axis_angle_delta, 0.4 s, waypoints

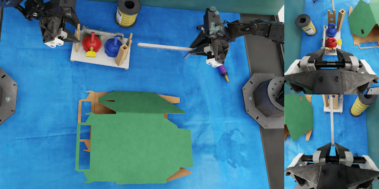R 153 -173 108, 6 54 -84, 100 -9 2, 10. L 191 200 101, -7 -70 -71, -99 10 0, 39. Camera -249 189 892, 29 -22 -93, -5 -98 21

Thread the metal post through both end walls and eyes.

right position: -0.5 0.7 -1.8; rotation: 0.05 0.90 -0.43 1.7; gripper: 0.0
left position: -0.1 0.0 -0.2; rotation: 0.72 0.69 0.01 0.6; gripper: 0.0
